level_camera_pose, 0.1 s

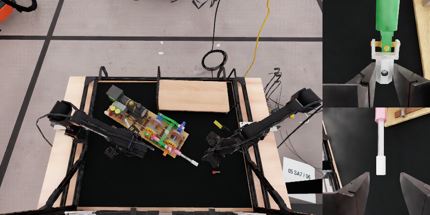R 196 934 170, -68 71 -20, 41 59 70, 34. L -201 953 246, -21 94 27, 68 -5 73, 18. Camera 1043, -1 91 41, 100 1 0
R549734293432571480541559570034 L450738312479594527568495573018

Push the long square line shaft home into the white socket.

R548735292432570478541561568034 L449738312479594527568494573002
